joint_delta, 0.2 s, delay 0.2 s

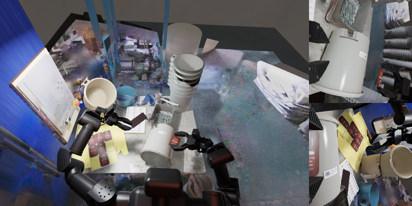R joints -16 -33 -6 -142 -34 78 53, 412 -79 275, 29 84 -45, 92 -38 -11, 91. L joints -66 61 -50 -85 40 30 -83, 498 223 280, 1 -81 -58, -99 -10 11, 36. Camera -82 36 1256, 64 2 -77, 6 -100 2

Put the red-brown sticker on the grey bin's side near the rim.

R427538622552491487459495 L500500500500500500500501
